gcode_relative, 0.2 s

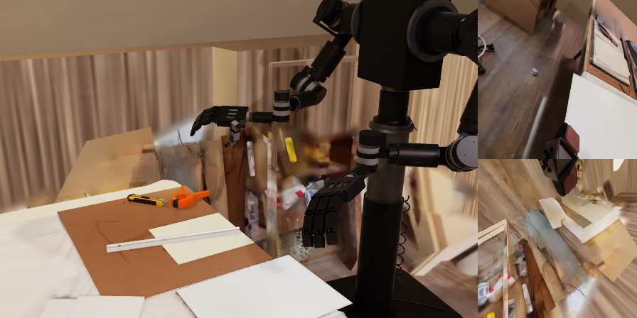R 615 -486 135, 75 15 -64, 16 -99 -5, 117, tips -37 84 167, 68 210 227, 65 238 202, 64 257 170. L 611 490 141, 75 -19 -63, -18 -98 8, 122, tips -34 -91 164, 69 -223 214, 65 -250 188, 61 -267 155. Base. Camera 1351 1679 878, -33 -88 -34, -94 35 0

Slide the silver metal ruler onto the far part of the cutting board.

M100 (base) 9.1 -3.2 0.2
